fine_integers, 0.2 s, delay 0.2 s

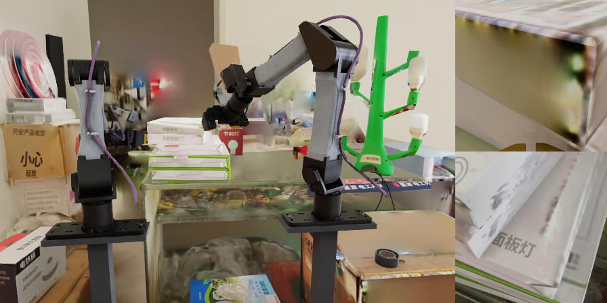R 387 -47 198, 78 29 -56, 36 -93 2, 87. L 470 210 156, 53 -85 -5, -85 -53 -5, 0. Camera -711 61 315, 98 -12 -18, -12 -99 0
38698,-4661,19761,-25937,-4980,-13891,8669,47025,21036,15601,16419,-9662,16094,0

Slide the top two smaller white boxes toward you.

41673,-3506,19537,-24033,-7292,-13560,8695,45122,16772,15197,16943,-8967,15407,0
